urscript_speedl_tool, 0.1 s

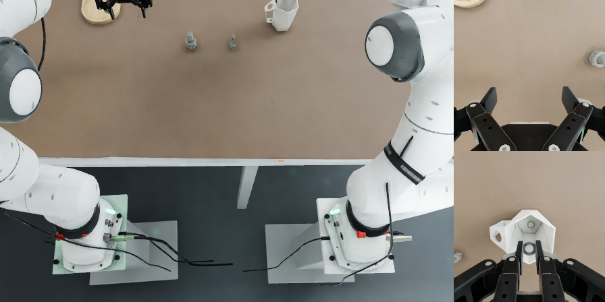R 206 846 881, 1 100 0, 100 -1 8, 18. L -272 819 751, 0 100 0, 100 0 8, 87. Camera 985, 1 93 37, 100 -2 0

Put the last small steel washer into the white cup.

speedl(in_tool([0.000, 0.000, 0.000, 0.00, 0.00, 0.00]), a=5) # right
rq_move(255) # right
speedl(in_tool([0.000, 0.000, 0.000, 0.00, 0.00, 0.00]), a=5) # left
rq_move(0) # left
